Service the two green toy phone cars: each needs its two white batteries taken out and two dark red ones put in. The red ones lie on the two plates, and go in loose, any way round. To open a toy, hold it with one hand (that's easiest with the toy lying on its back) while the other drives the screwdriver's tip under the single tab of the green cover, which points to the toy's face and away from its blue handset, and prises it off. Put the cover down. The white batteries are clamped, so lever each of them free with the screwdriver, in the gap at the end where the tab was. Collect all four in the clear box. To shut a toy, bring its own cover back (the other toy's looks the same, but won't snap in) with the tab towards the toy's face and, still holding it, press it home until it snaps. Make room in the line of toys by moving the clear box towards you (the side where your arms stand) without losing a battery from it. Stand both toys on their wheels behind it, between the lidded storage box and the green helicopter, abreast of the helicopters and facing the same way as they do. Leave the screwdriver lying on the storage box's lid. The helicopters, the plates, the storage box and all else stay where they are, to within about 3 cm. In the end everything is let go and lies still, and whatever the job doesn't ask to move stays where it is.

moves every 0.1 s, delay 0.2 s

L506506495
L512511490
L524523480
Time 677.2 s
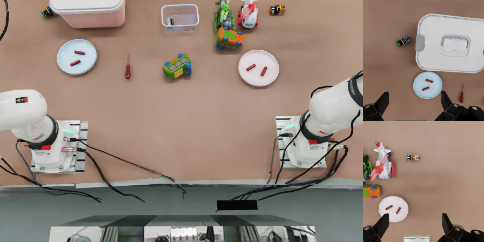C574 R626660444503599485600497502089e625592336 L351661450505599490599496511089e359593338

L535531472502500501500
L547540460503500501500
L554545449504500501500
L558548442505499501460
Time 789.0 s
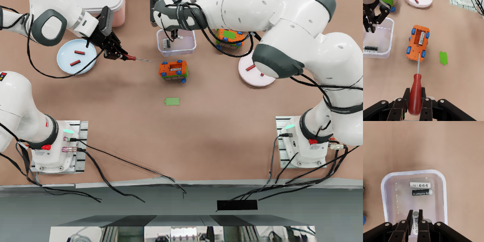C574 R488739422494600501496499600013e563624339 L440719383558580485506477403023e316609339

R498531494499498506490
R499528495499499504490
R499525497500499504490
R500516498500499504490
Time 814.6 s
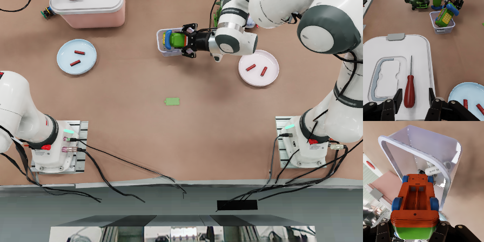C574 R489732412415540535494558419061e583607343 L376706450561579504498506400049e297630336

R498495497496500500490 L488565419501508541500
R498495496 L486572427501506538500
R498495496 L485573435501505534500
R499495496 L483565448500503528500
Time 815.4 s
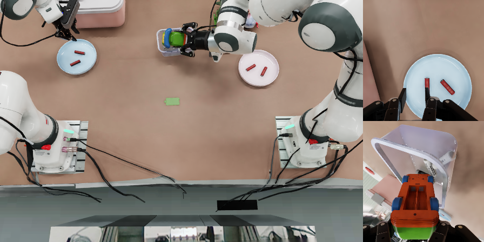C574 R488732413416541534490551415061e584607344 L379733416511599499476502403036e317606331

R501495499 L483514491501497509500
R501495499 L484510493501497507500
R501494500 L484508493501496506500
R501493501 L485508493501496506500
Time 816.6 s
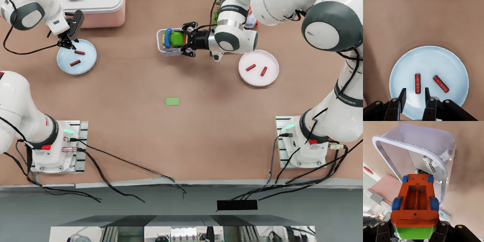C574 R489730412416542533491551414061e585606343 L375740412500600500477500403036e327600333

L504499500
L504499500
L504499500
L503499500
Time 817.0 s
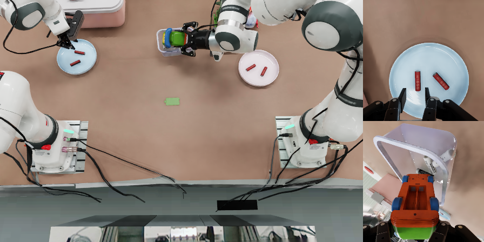C574 R489730412415541534491551415061e585606343 L374740412498600501476500403036e329599333

L503499500
L503499500
L502500500
L502500500
R499501498504498499490
R499501497508496497490
R498501495514493494490
R498501494518492492490
R498500492520490492490
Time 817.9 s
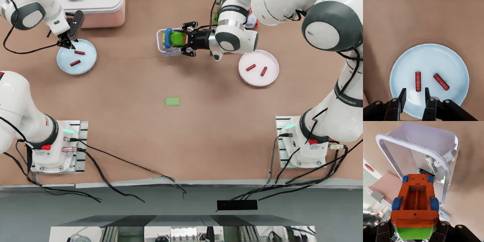C574 R489730412415541534494555417061e585606343 L374740412498600501476500403036e329599333

R498499492521490492490
R499499492522490491490 L500508500
R499498493522491491490 L499516499499499500500
R500496493523490491490 L501527498
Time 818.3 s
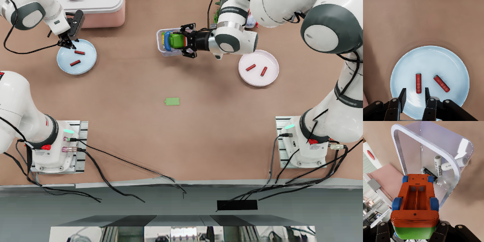C574 R488730410415541533507571429061e584606342 L375740412500600501476501403036e328600334

R501494493524490491490 L504534500
R503491494525490491490 L506532502
R504489494526490490490 L506528503502501499500
R505483495528489490490 L504522505
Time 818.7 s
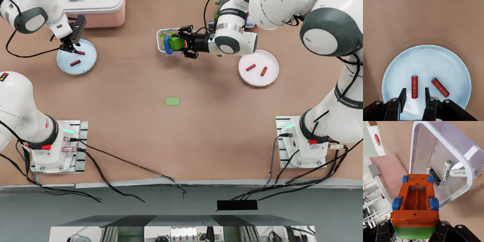C574 R488731408415542532522584450061e584605340 L375747411500600498478498402036e328602338

R505478495529489489490 L502518506
R506471496527489490490 L501514506
R506467496525490490490 L501512506503501500500
R507472493522489490490 L501508506503502500500
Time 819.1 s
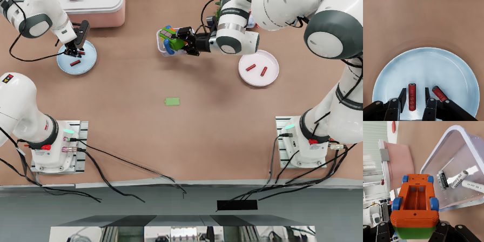C574 R488727407414541532535591479061e585603338 L376754410501600497479497402036e327605345

R507479489520488490490 L501504507503502500500
R508491483521484490490 L501501507503502500500
R509501479522481489490 L501501506503502500500
R510507474524477487490 L501501505503502500464
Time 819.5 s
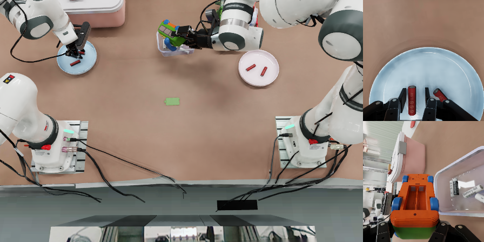C574 R489719406414540531544590505061e590600334 L376757410501600497479497402036e326607347

R509509471527474487490 L501501505503502500464
R508508469528472486490 L500501503502501500466
R508507469529471486490 L500502500501500501482
R508506469530471486490 L500502499501500501488
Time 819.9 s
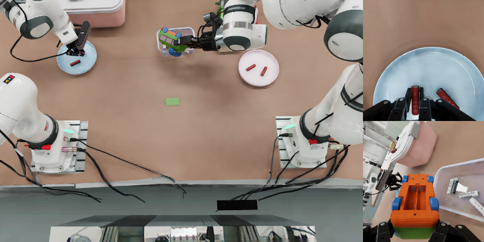C574 R492722398413545521550578537061e591598333 L376757412501600499478499402016e326607347

R509506470530471486490 L500501499500500500488
R510506471530471486490 L499501499500500500488
R510506472530472486490 L499501498
R509510477528474487490 L499492498
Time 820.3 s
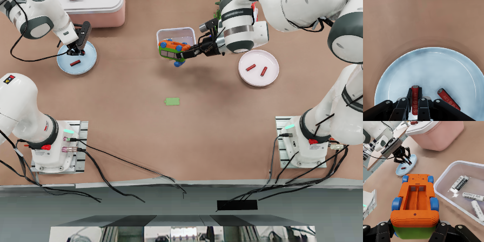C574 R494726389415552508541556572061e592598331 L376757412501600499478500403013e326607347

R508513481526476488490 L499483498
R506522488524478488490 L505471497
R505529494523479489490 L509461494
R503534499520481489490 L516464486499500500490
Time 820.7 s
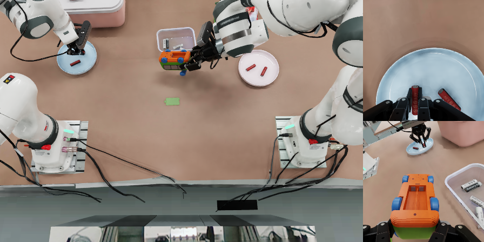C574 R497730381421561501524529593061e592597329 L377755413502600500478500402013e326607346

R501538503518484490490 L520472479498499501490
R498536507514488491490 L533482471498498501490
R495532510511492493490 L545487467497498501490e535479492
R494526511507496495490 L559488465498496500490
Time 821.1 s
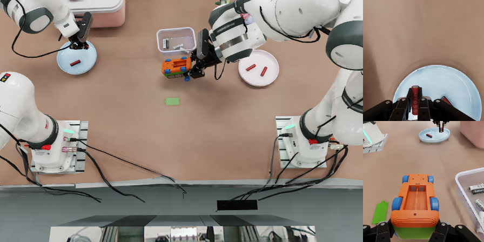C574 R499737378425567498506510599061e589599329 L386746413508600501480502402013e326604342

R494522511505498497490 L569487465499495499490
R494515511504500498490 L574487467500494499490
R493510510504500499490 L575488467500494499490
R492505510503501499490 L574489469500494499490
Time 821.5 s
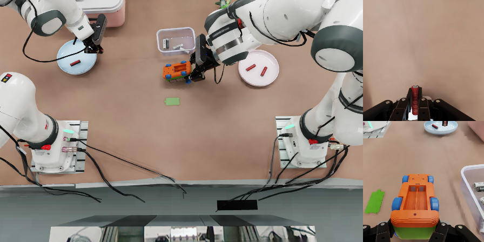C574 R500744378428570498501504600061e584602330 L407742404514599498483500401013e331603343

R492504509 L574489471500494498490
R493504509503501500528 L574488474501493498490
R493504509502501500528 L575487479502493498490
R494505508502501499528 L575487482502493497490
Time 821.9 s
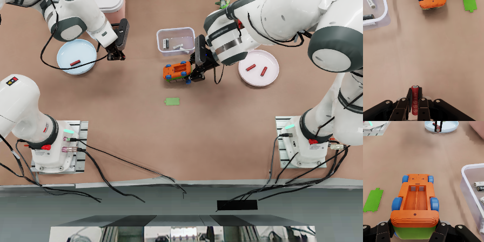C574 R499745378429570498500504600061e583602330 L434738393521598496488499401013e341602349

R496504506502502499521 L575486483502493497490
R498504503501502499509 L569486486503493497490
R500503501 L563487488503494498490
R508495500 L551488493503494498490
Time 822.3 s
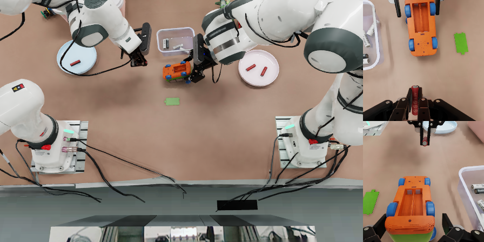C574 R498745380429570499501502600089e581603331 L459735384527596495493497400013e354602354

R515486501 L542488496503495499490
R527473500 L529489501503496499490
R538460497 L520490503503496500490
R546454492498496500500 L510491506503497500490
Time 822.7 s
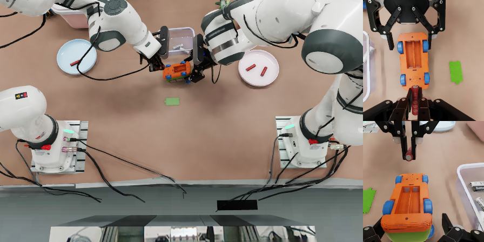C574 R499746382430571501502501600089e582603330 L477733378531595496497497400013e366603356

R550451488497494500500 L503492506502497500490
R552462488494490496500 L499493507502498501490
R553474488492486492500 L497493506502498501490
R562487491491482486500 L497494505502498501490
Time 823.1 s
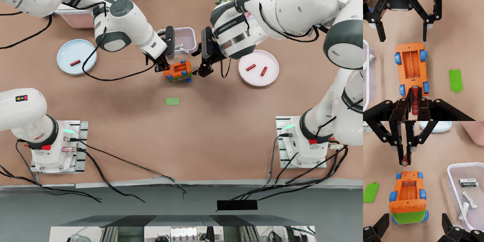C574 R508738384431573500500499600089e591598329 L481733378532595497498498400013e369604356

R550494491492485488500 L498493505502498501490
R557499492493484485500 L497494505503499501490
R545499489494488488500 L497494504503500501490
R560500491496485482460 L498496502
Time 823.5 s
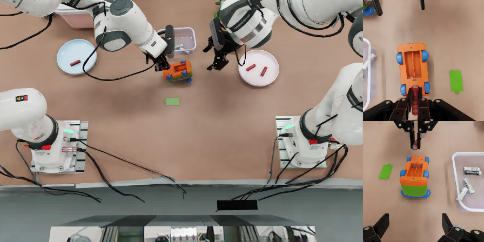C574 R523735386443581487484504599089e601594330 L481732379532595497500497400013e369603356

R574501493498482477460 L498498499
R589501495502480474460 L498501497
R595500497506481474464 L498503496
R589499495510484477480 L498503496
